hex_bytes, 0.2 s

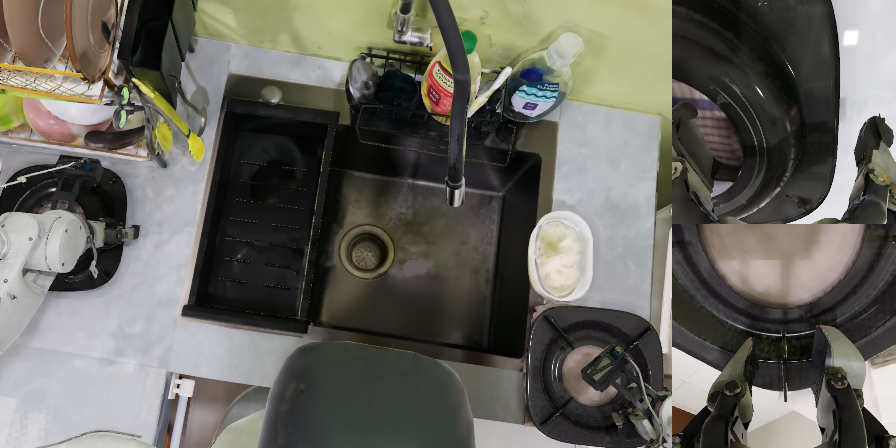R 473 1126 -43, -5 100 7, 78 0 63, 40. L -405 1139 261, 3 95 31, 99 0 -11, 106. Camera 1166, 0 97 23, 100 0 0

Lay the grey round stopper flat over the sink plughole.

7F67F770C8037F57FAAB88008207097FD81C7FD1D6
